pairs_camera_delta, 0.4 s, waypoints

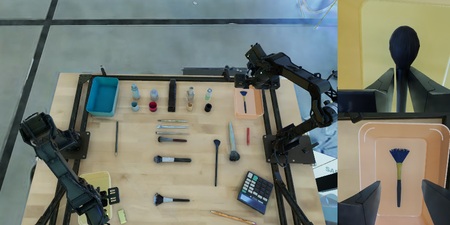R 378 -113 1072, 1 26 96, 100 4 -2, 43. L -286 362 954, -5 43 90, -98 17 -13, 13. Camera 1046, 0 -41 -91

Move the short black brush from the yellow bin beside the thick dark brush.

R: position x=+0 y=+0 z=+0 grip=+1 | L: position x=-2 y=-42 z=-85 rotation rx=+0.5 ry=-0.3 rz=+0.1 grip=-13
